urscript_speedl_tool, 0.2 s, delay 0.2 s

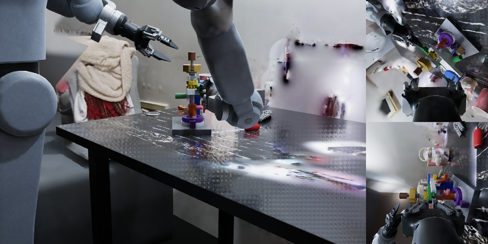R 53 163 1181, -27 2 96, 3 100 -1, 11. L -35 66 1281, 87 48 2, -35 61 71, 66. Camera 304, 0 22 98, 100 0 0

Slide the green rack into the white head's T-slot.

speedl(in_tool([0.003, 0.000, 0.013, 0.00, 0.00, 0.00]), a=5) # right
rq_move(255) # right
speedl(in_tool([0.000, 0.000, 0.000, 0.00, 0.00, 0.00]), a=5) # left
rq_move(89) # left
